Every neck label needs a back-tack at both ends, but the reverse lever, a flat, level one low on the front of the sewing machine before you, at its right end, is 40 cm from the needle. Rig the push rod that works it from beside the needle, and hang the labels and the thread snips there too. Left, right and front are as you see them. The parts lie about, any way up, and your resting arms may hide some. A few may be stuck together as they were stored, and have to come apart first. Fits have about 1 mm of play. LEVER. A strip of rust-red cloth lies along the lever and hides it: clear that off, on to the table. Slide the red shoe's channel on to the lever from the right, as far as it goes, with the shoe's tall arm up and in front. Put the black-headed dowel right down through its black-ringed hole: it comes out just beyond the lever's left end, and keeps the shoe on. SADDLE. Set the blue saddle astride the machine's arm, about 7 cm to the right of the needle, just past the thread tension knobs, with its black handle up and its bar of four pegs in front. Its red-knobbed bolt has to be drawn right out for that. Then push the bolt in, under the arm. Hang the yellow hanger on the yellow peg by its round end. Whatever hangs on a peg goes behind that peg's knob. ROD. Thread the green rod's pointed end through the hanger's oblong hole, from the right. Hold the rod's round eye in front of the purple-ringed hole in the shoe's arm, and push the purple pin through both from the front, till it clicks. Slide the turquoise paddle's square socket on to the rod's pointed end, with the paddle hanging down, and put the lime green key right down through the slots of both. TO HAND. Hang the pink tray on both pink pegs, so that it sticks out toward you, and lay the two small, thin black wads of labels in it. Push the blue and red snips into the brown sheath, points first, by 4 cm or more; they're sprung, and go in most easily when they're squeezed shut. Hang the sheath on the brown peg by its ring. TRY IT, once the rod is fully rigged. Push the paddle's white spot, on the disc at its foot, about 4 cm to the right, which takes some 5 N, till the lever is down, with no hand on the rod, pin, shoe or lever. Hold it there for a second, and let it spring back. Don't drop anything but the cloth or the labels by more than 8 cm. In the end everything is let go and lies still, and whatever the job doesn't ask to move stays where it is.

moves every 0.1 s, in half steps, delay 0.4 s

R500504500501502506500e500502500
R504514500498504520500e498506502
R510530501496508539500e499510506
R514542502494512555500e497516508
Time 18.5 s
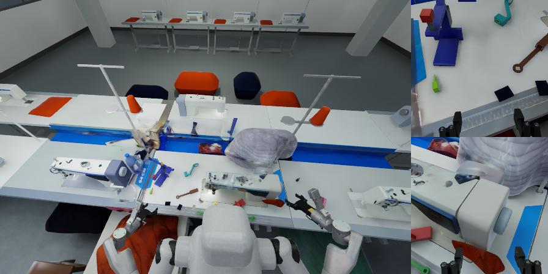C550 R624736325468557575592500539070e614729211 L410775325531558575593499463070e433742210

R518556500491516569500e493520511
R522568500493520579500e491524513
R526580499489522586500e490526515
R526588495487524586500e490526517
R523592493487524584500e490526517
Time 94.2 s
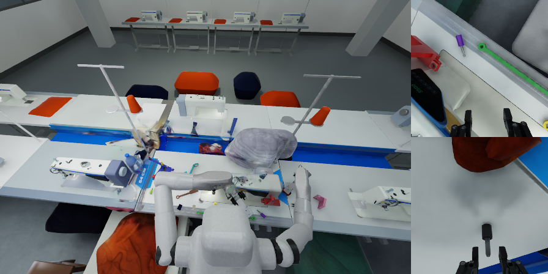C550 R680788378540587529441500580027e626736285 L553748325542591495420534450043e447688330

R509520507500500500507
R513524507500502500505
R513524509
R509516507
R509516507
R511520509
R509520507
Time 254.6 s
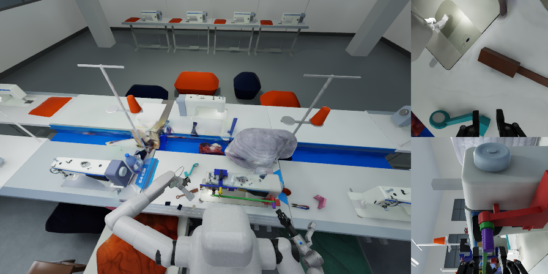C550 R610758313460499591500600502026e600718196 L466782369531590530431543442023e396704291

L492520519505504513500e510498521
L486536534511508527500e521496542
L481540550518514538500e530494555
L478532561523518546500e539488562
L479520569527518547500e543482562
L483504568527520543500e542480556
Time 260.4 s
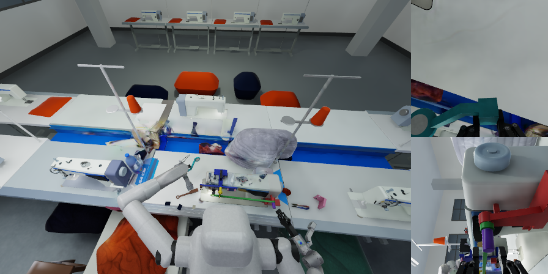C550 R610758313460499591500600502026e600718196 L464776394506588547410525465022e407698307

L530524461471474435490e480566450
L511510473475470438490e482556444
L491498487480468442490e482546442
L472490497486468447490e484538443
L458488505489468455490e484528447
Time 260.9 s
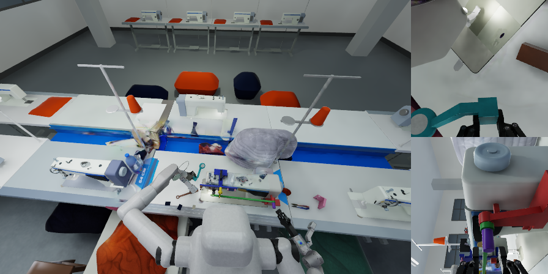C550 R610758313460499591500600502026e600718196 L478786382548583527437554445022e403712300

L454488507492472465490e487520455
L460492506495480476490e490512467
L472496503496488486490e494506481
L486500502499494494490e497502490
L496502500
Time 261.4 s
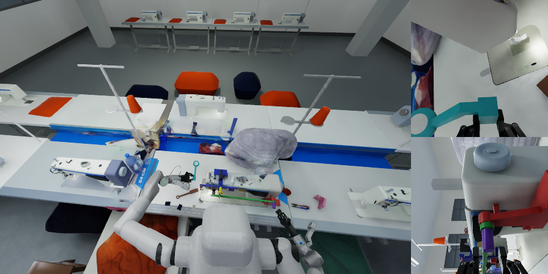C550 R610758313460499591500600502026e600718196 L475782381576556534485566426022e399722287

L498504498
hold
hold
hold
hold
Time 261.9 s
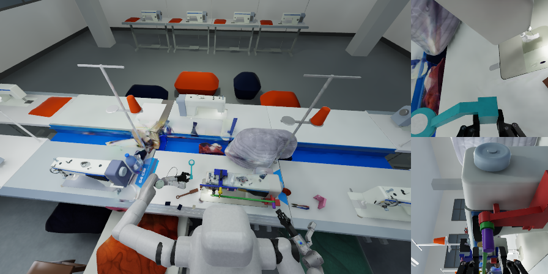C550 R610758313460499591500600502026e600718196 L471781381578549539497565424022e398724283

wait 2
L504500496498500498490e500500498
L515498486495498492490e499504492
L529494473490496481490e498510484
L542492459485496471490e497514476
L547490449480494466490e497516468
L550482440478490460490e496518460
L547476436473486455490e495516452
L541474433467484451490e496514448
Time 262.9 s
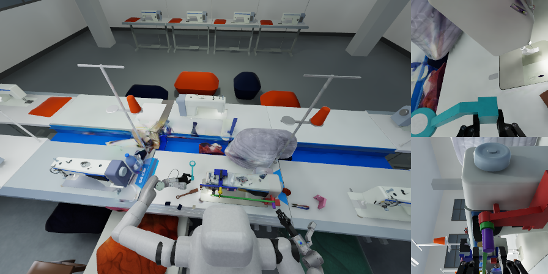C550 R610758313460499591500600502026e600718196 L475780378582543539505561421022e398725281

L533472434464482450490e496510444
L524468439462480450490e495506440
L514468442458480450490e495502440
L505472449456478450490e495494440
L497478454455478453490e496490442
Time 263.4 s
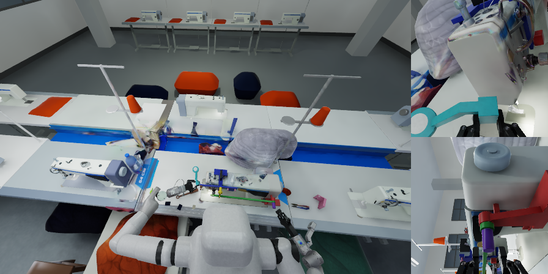C550 R610758313460499591500600502026e600718196 L487771362589513544539528412022e397729269

L491482457453478457490e496484442
L488488461455478461490e494478446
L486494463458480464490e495476452
L486500465458482468490e495476458
L487504469463484472490e496476464
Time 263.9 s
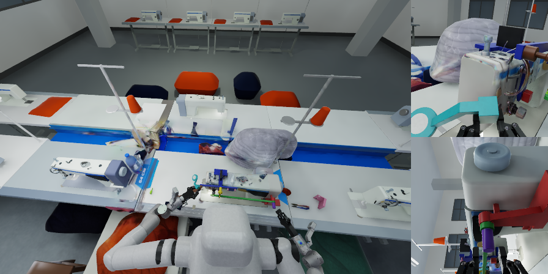C550 R610758313460499591500600502026e600718196 L488763352581495559557477421022e396728256

L491506473467486475490e497478472
L493506477474490481490e498480478
L496504482481494488490e498484484
L497504488487496493490e499490490
L499502494e500496496
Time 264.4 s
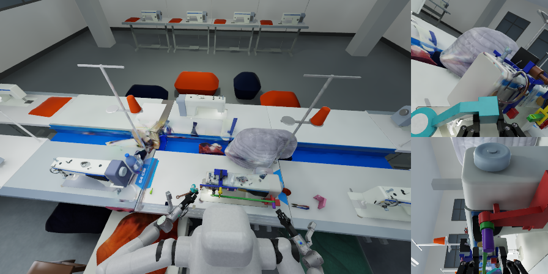C550 R610758313460499591500600502026e600718196 L483762344566498575555432450022e395722245

hold
hold
hold
hold
L506504501491498491490e507512491
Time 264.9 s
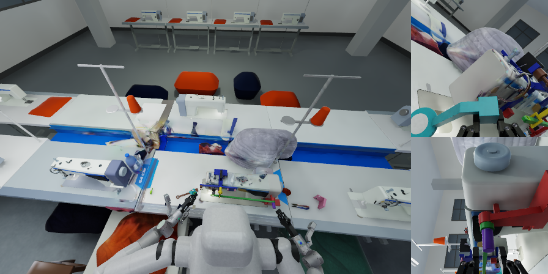C550 R610758313460499591500600502026e600718196 L482762342563501578552425459022e395720241

L526512499470492469490e523540473
L562506493452492445490e546570459
L595484486448500429490e561586455
L603456485458506428490e565580465
L575454488474508450490e548554479
L534474496492504479490e521524492
L506492501
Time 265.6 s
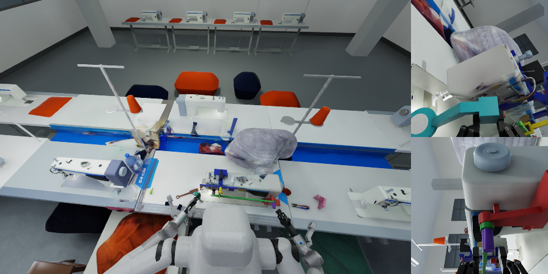C550 R610758313460499591500600502026e600718196 L493764340562505579522403488022e401729236

hold
hold
hold
L504500500
L506500499
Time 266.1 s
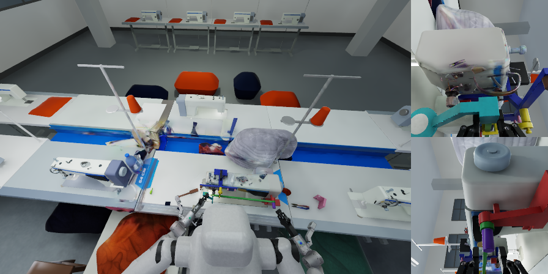C550 R610758313460499591500600502026e600718196 L503759339565500576500400499022e408738232

L508500499
L508502499
L508502499
L508502499
L508500499
L508500499
L508500499
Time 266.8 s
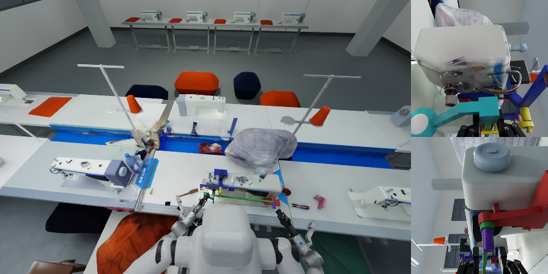C550 R610758313460499591500600502026e600718196 L504759338565499576500400499022e409739232

L508500499498498500490
L508500499
L510496499
L510498499
L510498499
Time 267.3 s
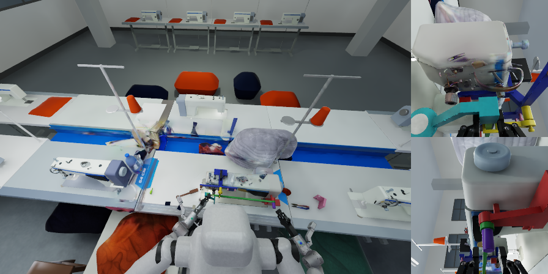C550 R610758313460499591500600502026e600718196 L506759338564500577501400500022e410741232

L508500499
L510500499
L510500499
L510502497
L510502497
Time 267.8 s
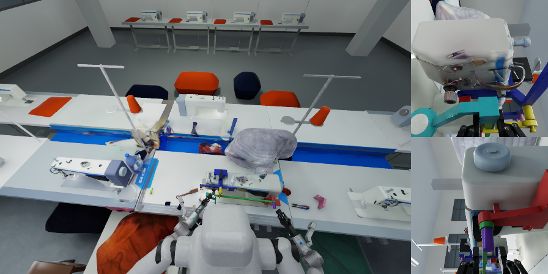C550 R610758313460499591500600502026e600718196 L508759338564500577500400500022e412742232

L508502499
L508502499
L510502499
L510502499
L508502499
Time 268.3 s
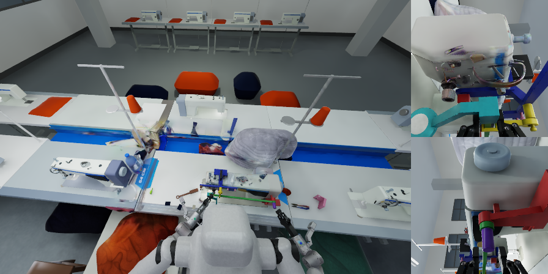C550 R610758313460499591500600502026e600718196 L510759338564500577500400500022e413744232

L508502499
L508502499
L508502499
L508502499
L510502499
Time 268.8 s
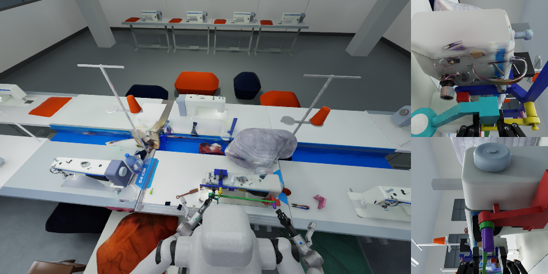C550 R610758313460499591500600502026e600718196 L512759338564500577500400500022e415745232

L508502499
L504502500
hold
hold
hold
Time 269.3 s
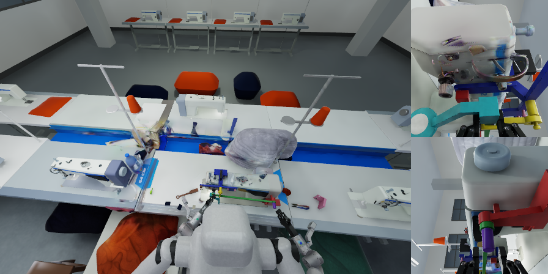C550 R610758313460499591500600502026e600718196 L514759337564500577500400500022e416746232

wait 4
L500502498500500500514
L500502498500500500512
L500500500500500500509
hold
hold
hold
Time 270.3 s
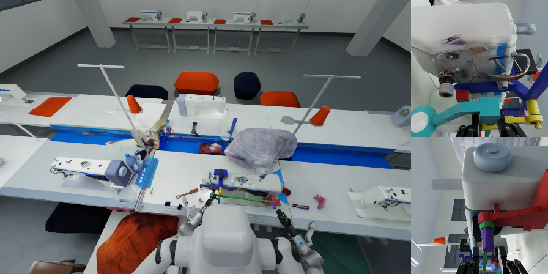C550 R610758313460499591500600502026e600718196 L515759337564500577500400500028e416747232

hold
L493498493
L489498487
L486502485
L487502487
L487502489
L489500491
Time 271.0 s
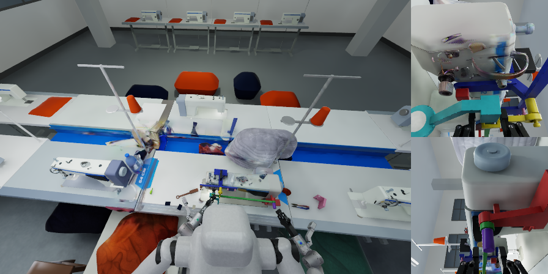C550 R610758313460499591500600502026e600718196 L514759336564500577500400500033e415745231

L489500491
L491500491
L491502493
L491502495
L491502495
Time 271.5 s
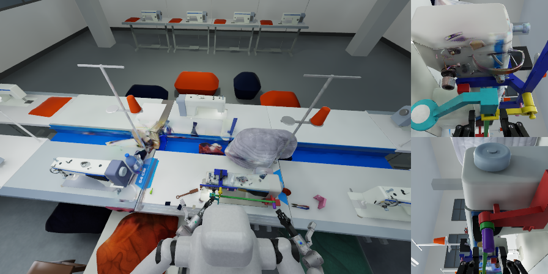C550 R610758313460499591500600502026e600718196 L511759333564500577500400500033e413742229

L493500495
L493500495
L491500495
L491502493
L493502493
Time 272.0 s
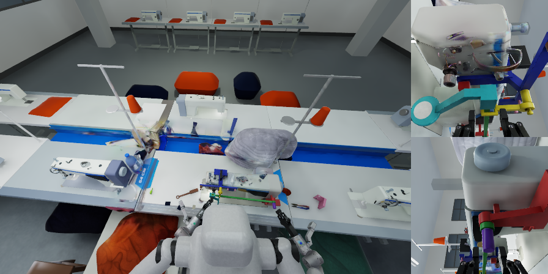C550 R610758313460499591500600502026e600718196 L510759331564500577500400500033e411739228

L493500495
L493500495
L491500495
L494502497
hold
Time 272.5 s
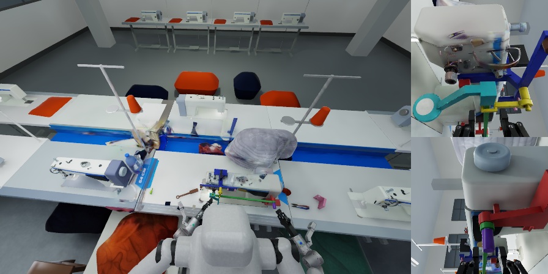C550 R610758313460499591500600502026e600718196 L508759330564500577500400500033e410737228

hold
hold
hold
hold
hold
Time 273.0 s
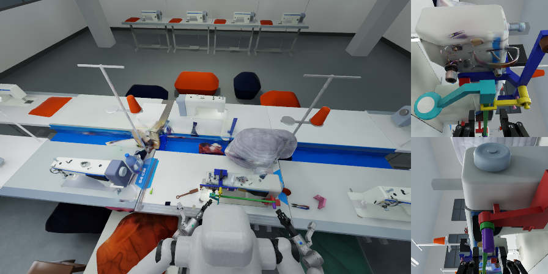C550 R610758313460499591500600502026e600718196 L507759329564500577500400500033e408735228

L496500500506502503500e496496500
L488500499520512518500e487486505
L479508494534526537500e475474513
L467520492542538550500e466464520
L452542487543546562500e462456524
L434560487538548568500e461454528
L419570493530544569500e465454530
L411566500521538562500e471458529
L418550507512528551500e477466527
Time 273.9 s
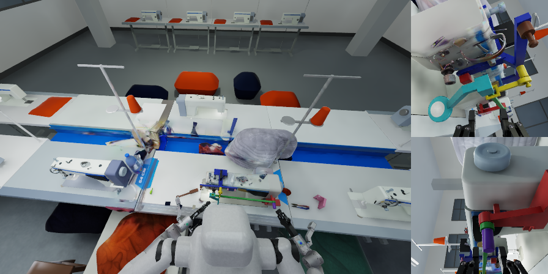C550 R610758313460499591500600502026e600718196 L502762326583504556528411465033e403729231

L443530510505516532500e486480516
L474510505503506512500e495492507
L494502503
L500502500
hold
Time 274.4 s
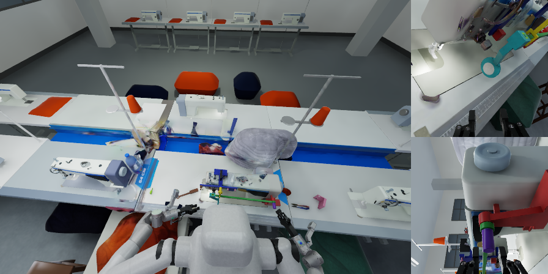C550 R610758313460499591500600502026e600718196 L483776325586539532551439440033e396720237

hold
L470516521501494510500e504504496
L385550573508478535500e509512487
L270572626513454563500e518524476
L173564636513436579500e523532471
L287526576507458546500e516520482
L279506542504454540500e516520484
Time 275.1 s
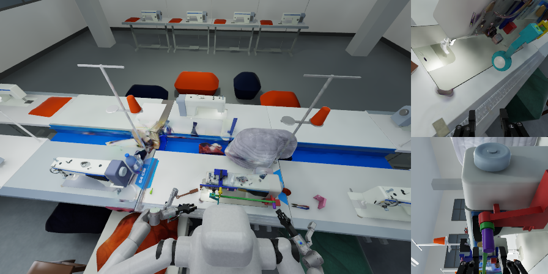C550 R610758313460499591500600502026e600718196 L473782331579549538561447441033e396721237

L225506520499442550500e520524482
L269494505500450536500e517520486
L407492496499480512500e508510495
L480496498
L500498500
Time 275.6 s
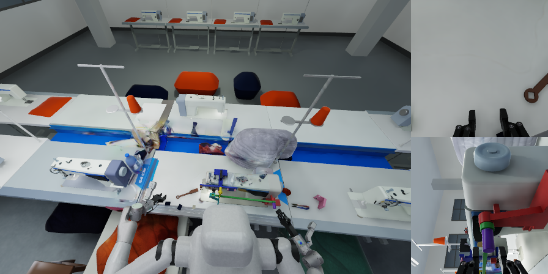C550 R610758313460499591500600502026e600718196 L412792350525573563596490473033e400725232

hold
hold
L501510508
L502518516
L502524518
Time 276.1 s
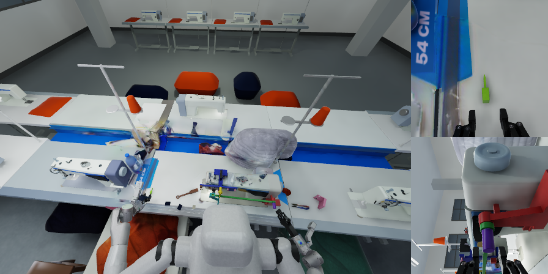C550 R610758313460499591500600502026e600718196 L391791350508575566599500488033e402727231

L504522520
L504516514
L504516516
L502520518
L502518516
L502518516
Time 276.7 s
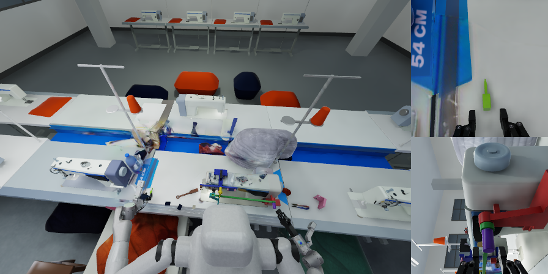C550 R610758313460499591500600502026e600718196 L392795354508575566599500488033e401729235

L502520518
L504516514
L501506508500500500467
L500502504500500500467
L500500500500500500480
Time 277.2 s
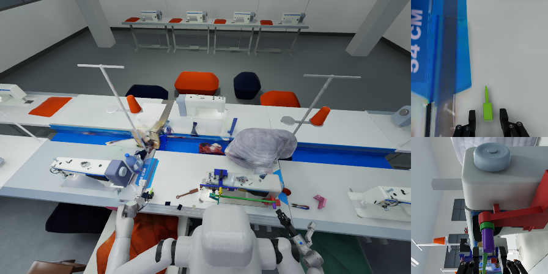C550 R610758313460499591500600502026e600718196 L392800358508575566599500488033e400731239

L500502500500500500489
L500502500500500500489
L500502500500500500489
L500478500
L500456500
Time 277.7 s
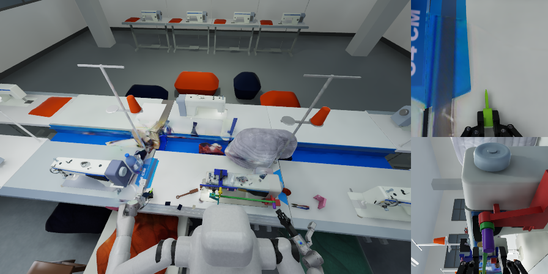C550 R610758313460499591500600502026e600718196 L393801359508575566599500488011e400731240

L500442502
L500444500
L500466500
L500488502
hold
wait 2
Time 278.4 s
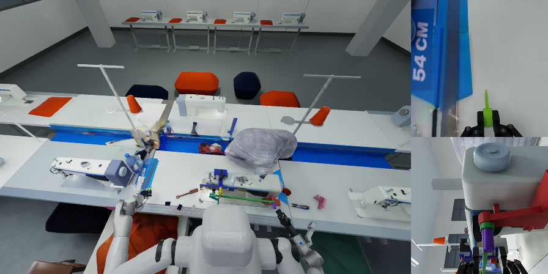C550 R610758313460499591500600502026e600718196 L392790359507575566599501488011e399729239

L506500503502502498490e500502502
L520504514504506496490e501508510
L537508528505514493490e500514522
L555510542509522491490e500518534
L570508553511528491490e499520546
L582508555511534491490e500520554
L590506555511540491490e499516563
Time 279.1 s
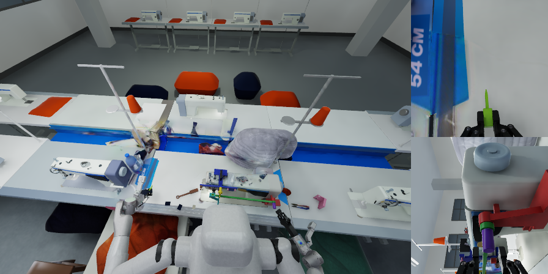C550 R610758313460499591500600502026e600718196 L396790361512574566599498485011e399729241

L592504546510544495490e499510568
L588504537508548499490e500506570
L581504527506550501490e500500572
L568504515505550506490e500492570
L549506505503550510490e499486566
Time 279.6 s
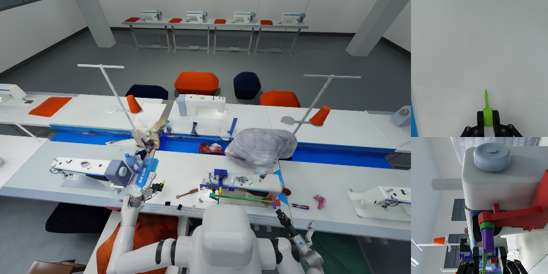C550 R610758313460499591500600502026e600718196 L419793373541565563587493451011e399734255

L530508495499546512490e499480561
L513508489498542514490e498478553
L500506486498536514490e499478544
L491504487498528514490e500480534
L487502487497522512490e499484526
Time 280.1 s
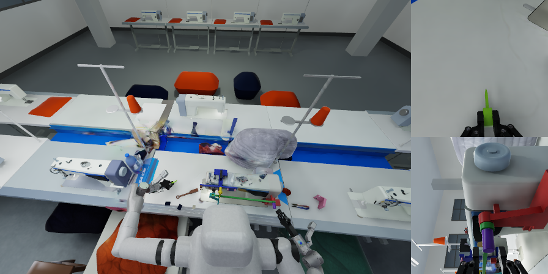C550 R610758313460499591500600502026e600718196 L436796374562567540556498417011e399732271

L489500493497512506490e500490516
L494500501e501496508
hold
hold
hold
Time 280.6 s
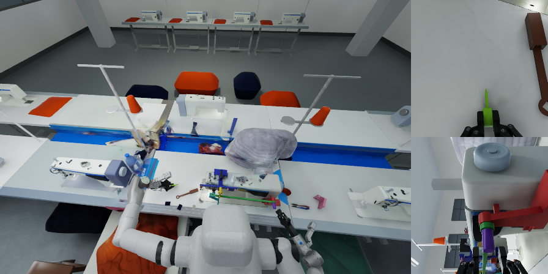C550 R610758313460499591500600502026e600718196 L435798370563574523535500406011e399728279

hold
L502504500
L500506500
L500508500
L500508500
L500508500e496488504
L500508500e494486505
L496508498
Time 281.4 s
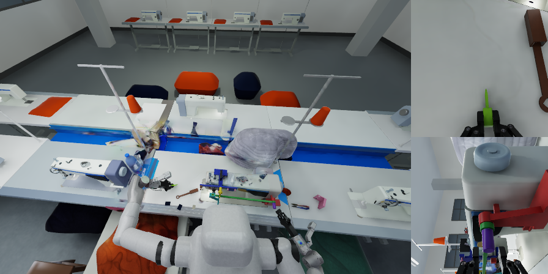C550 R610758313460499591500600502026e600718196 L434799370562575522534499406011e399728280

L498506500
L498508502
L500506502
L500506500
L500500500
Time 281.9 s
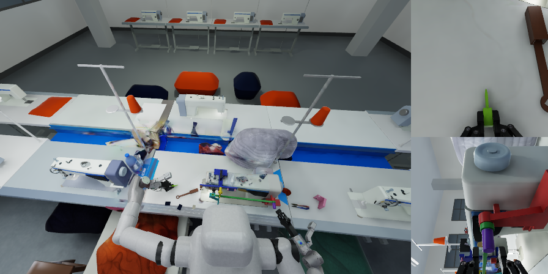C550 R610758313460499591500600502026e600718196 L434801370562575522534499406011e398727281

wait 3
L500500500500500500514
L500500500500500500514
L500500500500500500512
hold
hold
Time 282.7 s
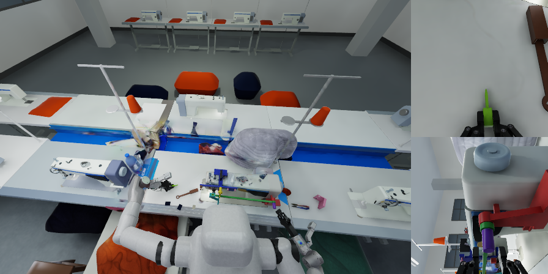C550 R610758313460499591500600502026e600718196 L434801370562575522534499406013e399727281

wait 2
L477472492
L454444483
L457422489
L475416495
L492448499
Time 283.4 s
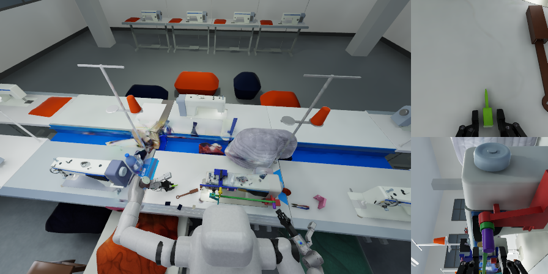C550 R610758313460499591500600502026e600718196 L433799370563575521534499406025e398725280

L496482502e494482499
Le498490502
hold
hold
hold
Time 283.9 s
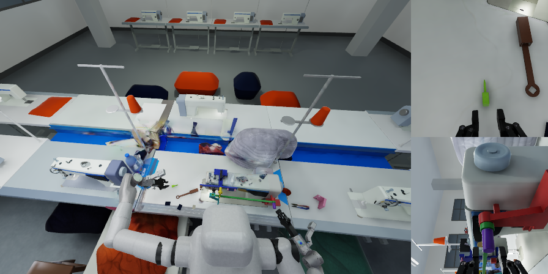C550 R610758313460499591500600502026e600718196 L427785368563575522534499406025e394718277

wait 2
L504502500e500500502
L514506502496500500500e503502510
L531514505490498501500e506504519
L549518509484498502500e511504531
L563522509480500504500e514502541
L570520511481500508500e517498548
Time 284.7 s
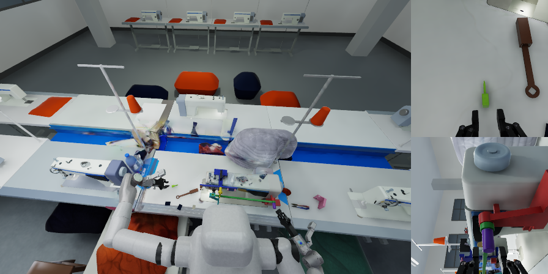C550 R610758313460499591500600502026e600718196 L428786368562575522534498406025e394718279

L571520508479500514500e520492552
L567516505478502520500e523486560
L557512506481502526500e525476564
L541506508483500532500e527466563
L523498504484500538500e529458561
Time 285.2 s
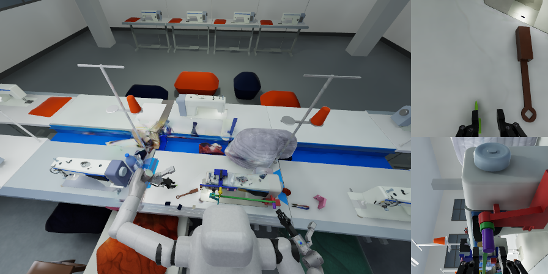C550 R610758313460499591500600502026e600718196 L441791369558581510537485408025e397717287

L503490506488500541500e530450557
L485484510493498545500e530444551
L467476510495494545500e529440543
L457468511499494542500e526442535
L451464511500492540500e523446526
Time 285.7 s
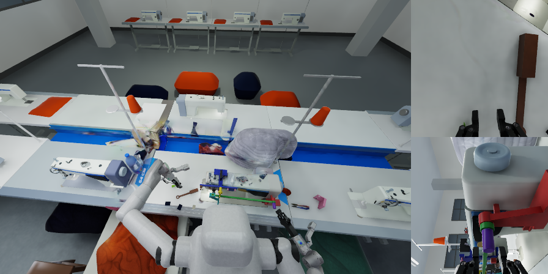C550 R610758313460499591500600502026e600718196 L450795369532594495544480412025e404710301

L455466511502492534500e520454520
L463472510503496526500e515464512
L477480507502498516500e509478507
L490490503501498506500e504490504
hold
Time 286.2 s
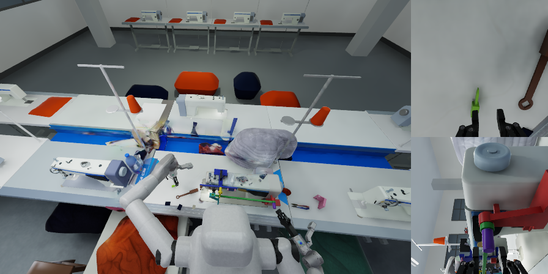C550 R610758313460499591500600502026e600718196 L440789371496600492555495416025e410697311

hold
hold
hold
L504506500498506504500e511496511
L513520495489516513500e540490534
